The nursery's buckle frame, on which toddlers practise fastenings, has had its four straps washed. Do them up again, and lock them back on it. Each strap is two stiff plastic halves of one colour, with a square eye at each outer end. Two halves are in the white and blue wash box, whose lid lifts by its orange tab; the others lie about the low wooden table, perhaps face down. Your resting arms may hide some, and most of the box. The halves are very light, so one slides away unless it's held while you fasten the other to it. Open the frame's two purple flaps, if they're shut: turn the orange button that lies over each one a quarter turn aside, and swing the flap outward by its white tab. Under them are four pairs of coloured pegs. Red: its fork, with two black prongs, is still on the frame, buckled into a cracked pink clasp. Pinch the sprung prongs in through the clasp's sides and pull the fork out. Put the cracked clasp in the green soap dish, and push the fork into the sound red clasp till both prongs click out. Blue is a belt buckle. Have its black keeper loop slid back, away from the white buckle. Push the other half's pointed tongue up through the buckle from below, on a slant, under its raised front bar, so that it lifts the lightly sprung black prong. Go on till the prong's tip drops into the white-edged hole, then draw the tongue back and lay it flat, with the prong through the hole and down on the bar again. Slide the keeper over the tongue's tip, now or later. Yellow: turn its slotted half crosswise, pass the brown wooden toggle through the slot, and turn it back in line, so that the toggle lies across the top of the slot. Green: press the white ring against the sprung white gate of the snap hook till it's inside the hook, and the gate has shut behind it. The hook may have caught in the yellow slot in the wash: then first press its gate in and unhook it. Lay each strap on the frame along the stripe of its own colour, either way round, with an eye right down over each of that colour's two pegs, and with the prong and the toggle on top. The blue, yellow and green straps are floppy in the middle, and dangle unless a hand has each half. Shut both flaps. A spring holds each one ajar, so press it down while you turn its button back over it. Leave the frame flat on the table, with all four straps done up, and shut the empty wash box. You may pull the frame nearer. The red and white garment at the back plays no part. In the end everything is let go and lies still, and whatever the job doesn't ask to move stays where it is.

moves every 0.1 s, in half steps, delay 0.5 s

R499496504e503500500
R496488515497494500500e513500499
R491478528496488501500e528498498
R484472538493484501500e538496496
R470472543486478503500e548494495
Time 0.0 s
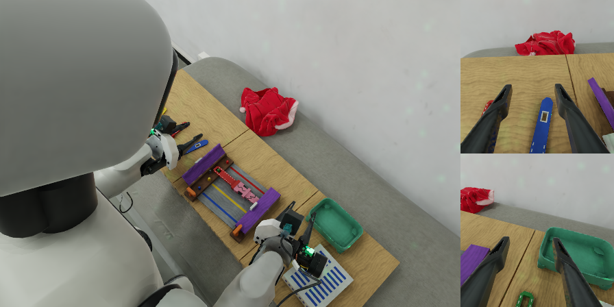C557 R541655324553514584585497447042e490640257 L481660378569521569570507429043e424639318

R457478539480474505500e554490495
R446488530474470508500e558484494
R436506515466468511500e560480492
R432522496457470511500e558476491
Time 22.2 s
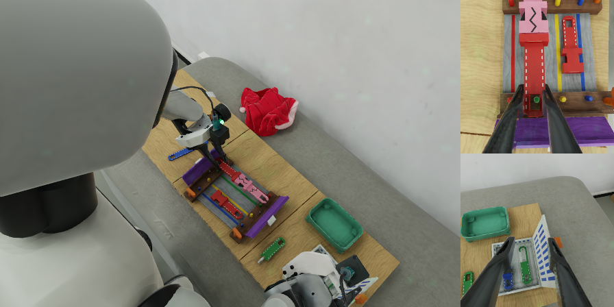C557 R552635285578550538543500410033e493635239 L498663352549575455432500427018e446603362

R472514594506456509500e529508533
R461514610504448507500e535506539
R446512619503440506500e540504545
R432508622501434504500e543500550
R419506617500430503500e544494554
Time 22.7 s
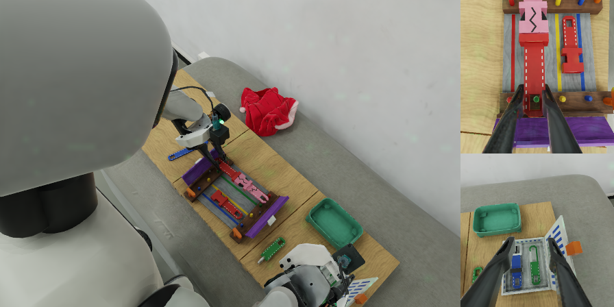C557 R550638293571552547554503416033e495636241 L498663352549575455432500427018e446603362

R411504609496426499500e547488557
R407508593492424494500e549482559
R407512576489426491500e547476557
R414518555486428488500e544470554
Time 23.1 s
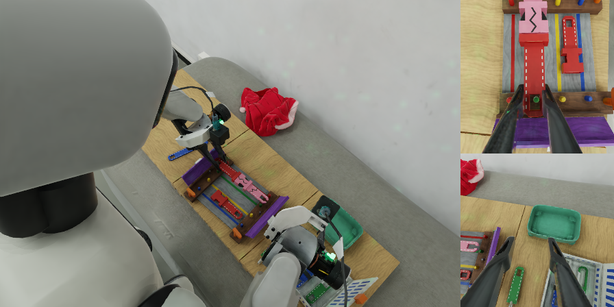C557 R540641316543555572583508444033e502637250 L498663352549575455432500427018e446603362

R427522537483432486500e542466552
R446526522480440483500e539460549
R466530508479446481500e536458546
R486530497476454481500e530456540
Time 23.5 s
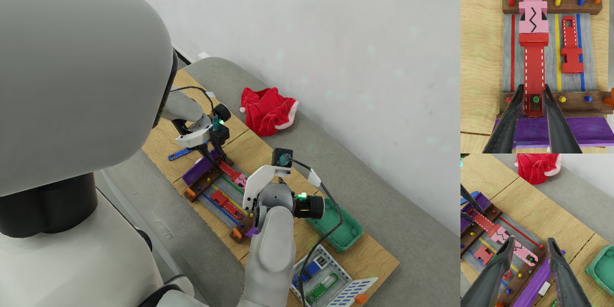C557 R520644338499558581600507496033e511634261 L498663352549575455432500427018e446603362

R504526493475462480500e526456536
R519522490478470480500e524456530
R526516489482476481500e521460524
R533512488483482483500e517464517
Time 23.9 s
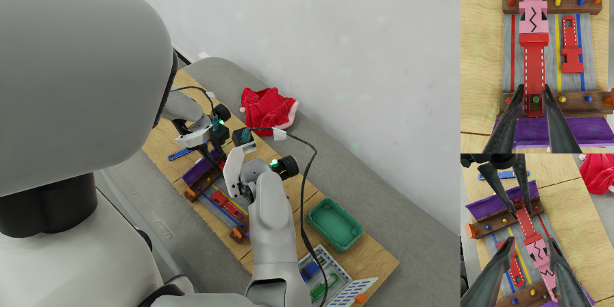C557 R505649345469570564590500544033e519627272 L498663352549575455432500427018e446603362

R531506489486488488500e513470513
R526502492490494490500e508478509
R516500496494498494500e506486506
R507500499e503494503
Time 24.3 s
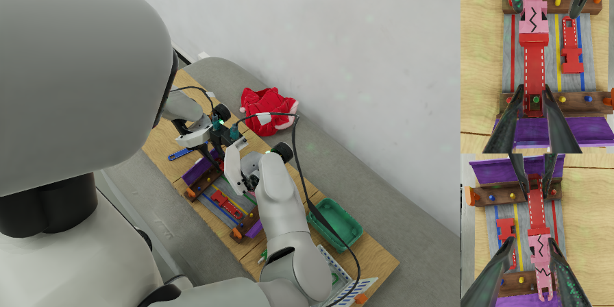C557 R507656342464585539573499569033e525618280 L498663352549575455432500427018e446603362

R506500500
hold
hold
hold
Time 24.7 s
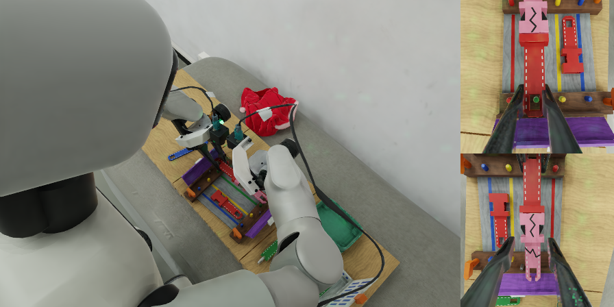C557 R511657341468590530568500573033e527613282 L498663352549575455432500427018e446603362

R499510501497496494500
R494522503496492490500
R490520504499494496500
R493516504
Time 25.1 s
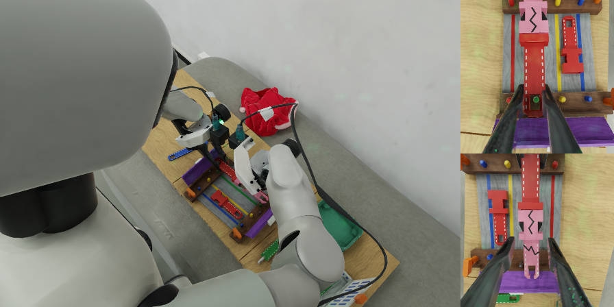C557 R512657341468590530568500573033e527613283 L498663352549575455432500427018e446603362

R494514503e497490511
R494514503e498488513
R500506503500498497467
R500502500499500499467 Le509492497
R500500500500500500481 Le509492497
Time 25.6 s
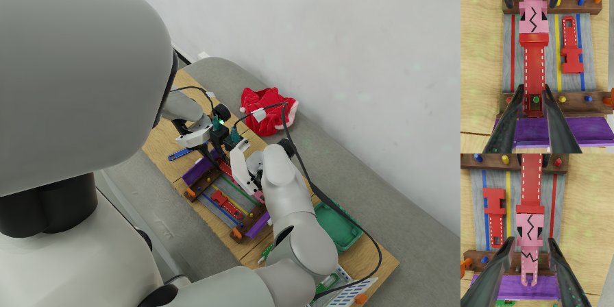C557 R511660341471591528566498575033e525613284 L498663352549575455432500427018e446603362

R501500501500500500486
R500500500500500500486
R500498500500500500486
L494500506
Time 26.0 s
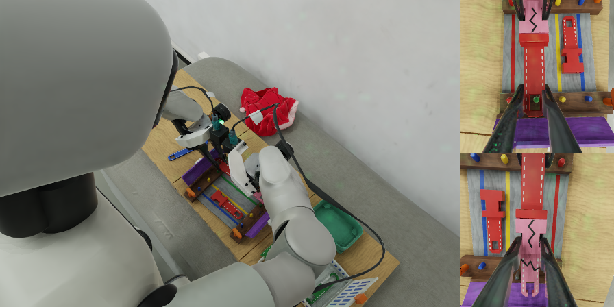C557 R510662342470591528566498576016e525612286 L498663352549575455432500426018e446603362

L489500511
L483502517
R503502500 L478504521
R504502499 L481504518
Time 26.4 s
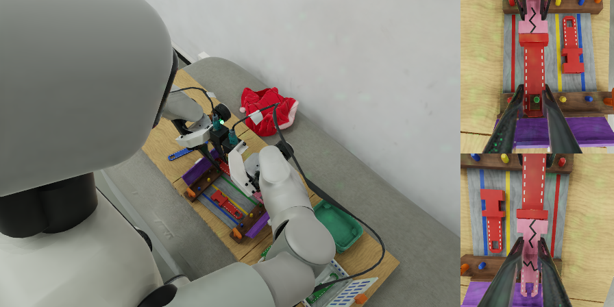C557 R510662342470592527565499576014e525612286 L498663352549575455432500427018e446602362

Re506484506 L484502515
Re506482506 L484502515
L487502513
L487502513
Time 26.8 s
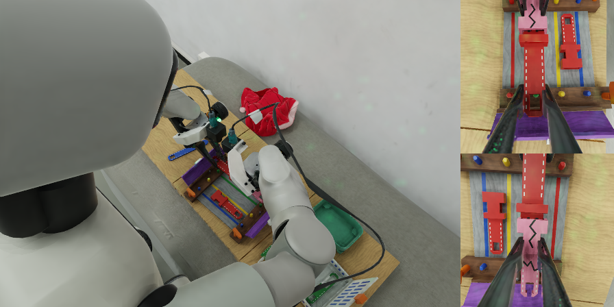C557 R510662342470591528566499575014e525612286 L496663354549574454432500427018e445602362

R499478499 L484480515
R499454499 L483458520
R501466501 L491470514
R501490501e506482503 L497492506
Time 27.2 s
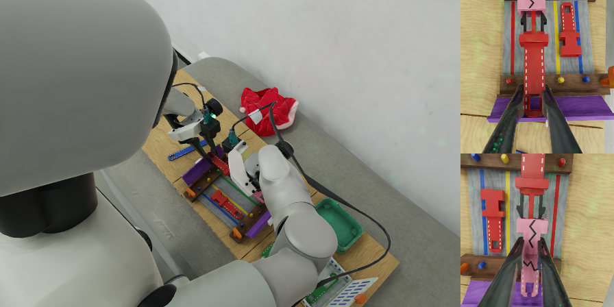C557 R510662342471592527565498576014e526610287 L494662356549574454432500427018e443600363

Re503486506
hold
hold
hold
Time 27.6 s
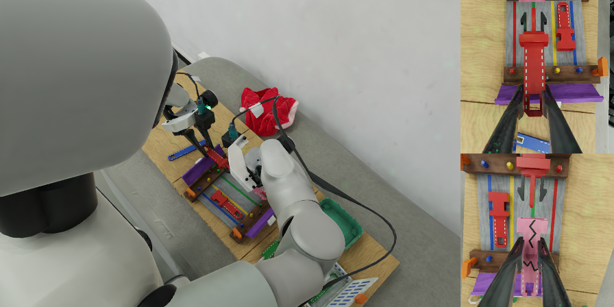C557 R510656342470591528565498576014e527608286 L491657359549574455432500427018e440598365

hold
hold
hold
hold
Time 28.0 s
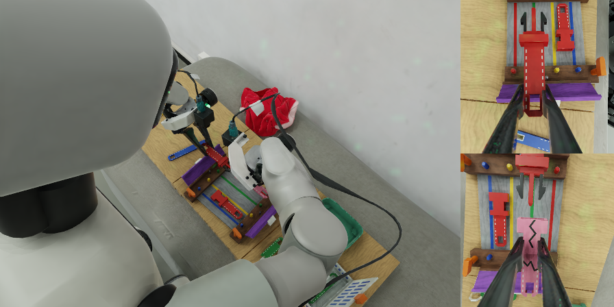C557 R510656342470592527565498576014e528606286 L491657359549575455432500427018e440597365

R501500501e500502500
R508502503504502499490e501506496
R518504507510504496490e503510489
R530504508514506495490e504514485
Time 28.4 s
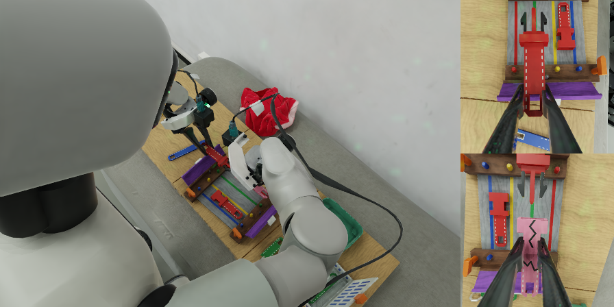C557 R510656342470592527565499576014e528606286 L491657359549575455432500427018e440597365

R539506506516508493490e505518479
R551508504517510492490e505522476
R558510500517510489490e503524472
R565512493517512486490e503524469
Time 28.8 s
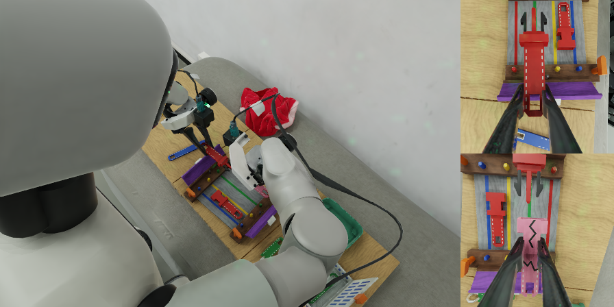C557 R511656343472591530566496575014e528607286 L491657359549575455432500427018e440597365

R571514484514512483490e503522466
R577516476510514482490e502522468
R575518469507514482490e501522466
R574520462506512480490e501520466
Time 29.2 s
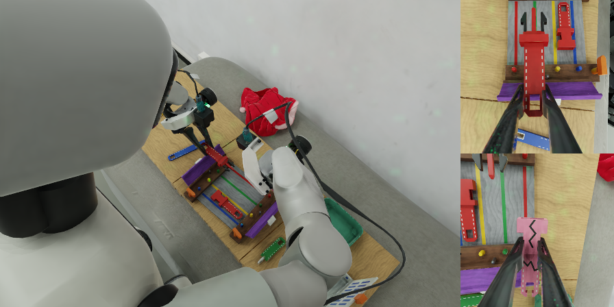C557 R522657344481587545569480569014e529611281 L491657359549575455432500427018e440597365

R571518456503512480490e499516467
R564518454499512482490e499514470
R554516456496510484490e498512475
R545514460496506487490e499508479
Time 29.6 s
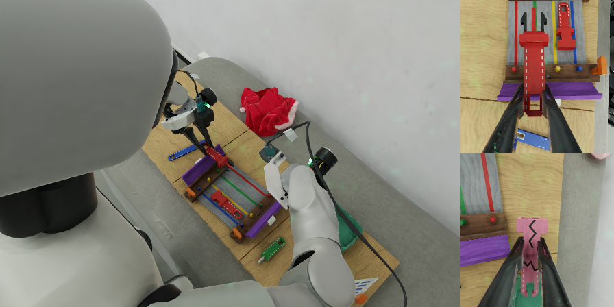C557 R536659341495584553571465561014e529615275 L491657359549575455432500427018e440597365

R534510467496506490490e499506484
R522508479497504494490e499504490
R509504492e500502497
R503502494
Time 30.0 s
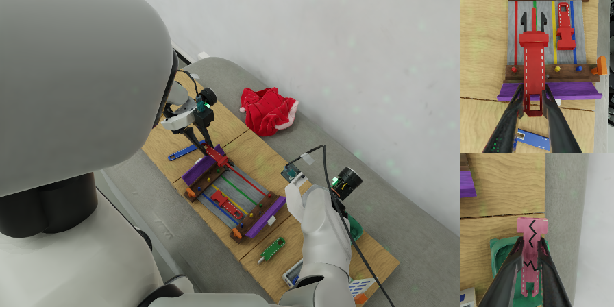C557 R550663333512583555569453555014e529618269 L491657359549575455432500427018e440597365

R501502496
R501502496
hold
hold
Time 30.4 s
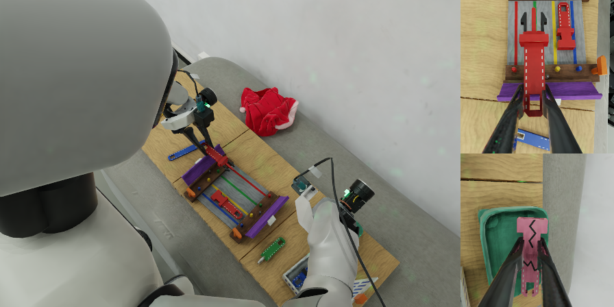C557 R556664328519582553568450554014e529619266 L491657359549575455432500427018e440597365

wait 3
R500512500
R500524500
R497522503
R499520501
R499524501e501494516
R497518503e503492514
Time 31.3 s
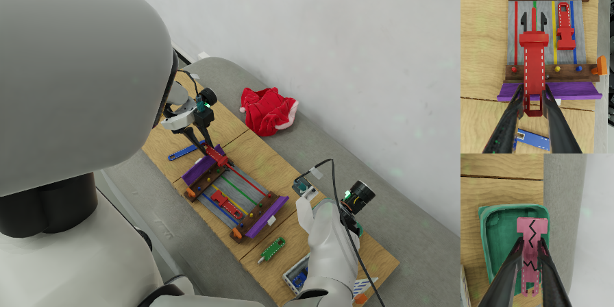C557 R556665327519583553568450554014e529619266 L491657359549575455432500427018e440597365

R501504501499500499514
R500500503500500500511
R499500504500500500507
R499498504
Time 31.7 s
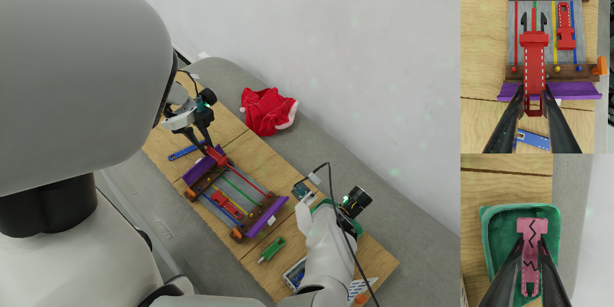C557 R556671327519583553568450553014e528620268 L491657359549575455432500427018e440597365

hold
hold
R499476501
R499452501
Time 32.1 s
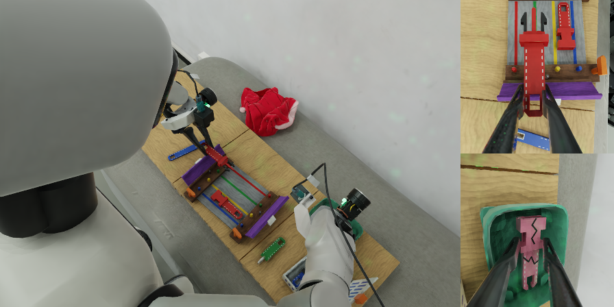C557 R556671327519583552568450554024e528619269 L491657359549575455432500427018e440597365

R503442500
R503442500
R503466500
R503490500e509486497
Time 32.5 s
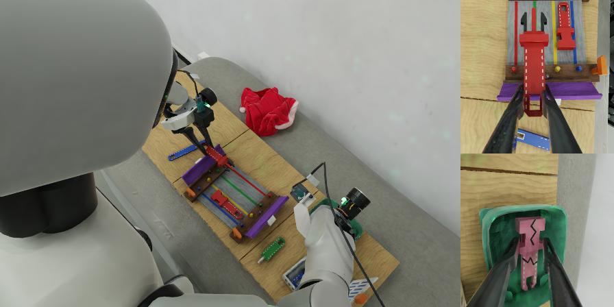C557 R556670327519583552568450554024e529619268 L491657359549575455432500427018e440597365

Re507488502
hold
hold
hold
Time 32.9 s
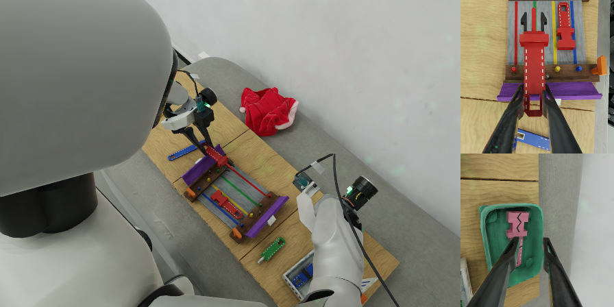C557 R556659327519583553568450554024e532616264 L491657359549575455432500427018e440597365

hold
hold
hold
hold
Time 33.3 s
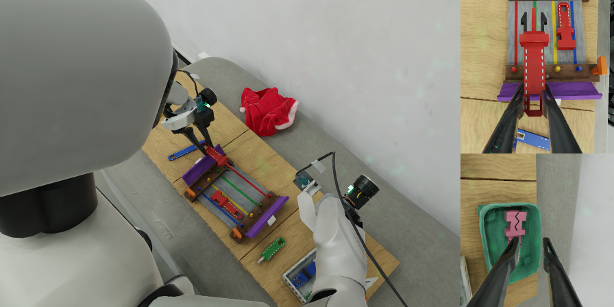C557 R556659327519583553568450554024e532614264 L491657359549575455432500427018e440597365

hold
R491500506501496504500e501498501
R469500516504490510500e501496507
R439500529507484518500e501494513
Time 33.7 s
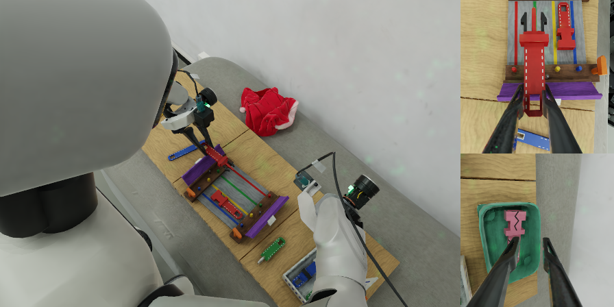C557 R556659327519583552568450554024e532614264 L491657359549575455432500427018e440597365

R410502537509478527500e501492518
R393502534508476534500e502490523
R385502525504476538500e502486525
R384502512501478541500e502484525
R391504500495480541500e501484524
R404506487491486537500e502484523
